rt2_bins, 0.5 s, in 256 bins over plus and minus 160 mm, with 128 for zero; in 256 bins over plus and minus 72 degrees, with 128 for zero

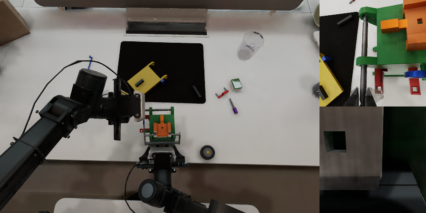R 275 -9 31, 96 4 -27, 5 -100 1, 76. L 351 72 165, 23 -65 -73, -96 -6 -26, 6. Camera 143 -4 756, 35 1 -94, 4 -100 0

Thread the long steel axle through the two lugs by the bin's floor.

0 128 128 128 128 128 128 150 128 122 129 128 128 128 255
